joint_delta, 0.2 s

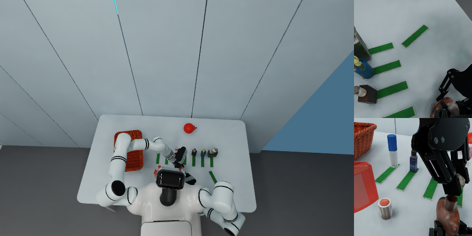R joints -21 112 -157 -82 -87 29 99, 238 -80 29, 74 30 -60, 37 -93 0, 27. L joints -75 -97 156 70 78 44 -127, 259 -69 105, -14 -42 -90, -94 34 -1, 21. Camera -183 -34 1470, 52 0 -85, 2 -100 1

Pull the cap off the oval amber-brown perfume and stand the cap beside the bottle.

R500500500500500500500473 L504497494501507504499479
